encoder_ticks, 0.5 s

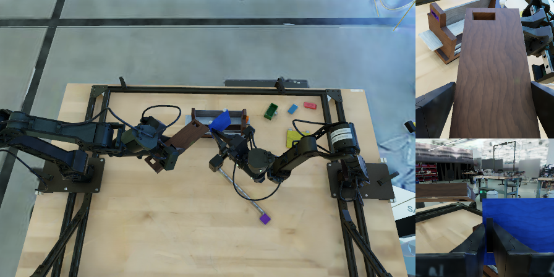R joints 3 120 43 77 46 0, 112 -1 140, 71 71 0, 71 -71 -1, 6. L joints 1 66 44 -22 -19 -44, 51 131 176, 32 -68 -66, -67 -66 34, 70. Camera -311 15 1023, 42 1 -91, 2 -100 0
2083,3411,2541,2922,2573,2050,6,2054,2798,2547,1799,1830,1544,70

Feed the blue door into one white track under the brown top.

2102,3431,2563,2934,2601,2037,0,2054,2798,2547,1799,1830,1544,56
